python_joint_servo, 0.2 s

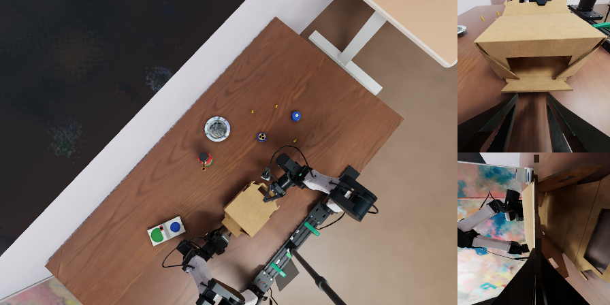R joints 3 92 23 7 -72 29, 227 -81 95, 10 96 -28, -2 -28 -96, 3. L joints 6 114 53 -46 58 112, 263 139 42, -7 -86 -51, -100 9 -3, 41. Camera 358 -5 1345, 10 -9 -99, -75 -66 -1
right.servo_j([0.061, 1.597, 0.409, 0.118, -1.264, 0.515])
right.gripper.move(0.003)
left.servo_j([0.099, 1.984, 0.920, -0.811, 1.007, 1.960])
left.gripper.move(0.041)

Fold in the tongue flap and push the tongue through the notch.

right.servo_j([0.061, 1.597, 0.409, 0.116, -1.265, 0.512])
right.gripper.move(0.000)
left.servo_j([0.099, 1.985, 0.911, -0.807, 0.994, 1.956])
left.gripper.move(0.040)
